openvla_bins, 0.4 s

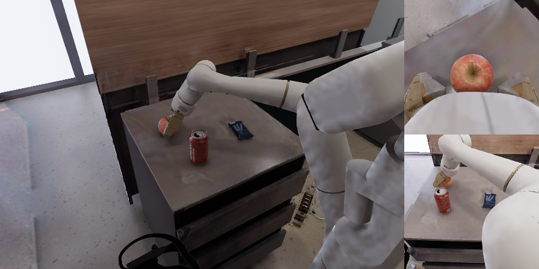R -134 -45 1052, -55 56 62, 12 -68 72, 140. Camera 676, 0 -78 -63

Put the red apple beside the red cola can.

125 134 134 128 129 129 150
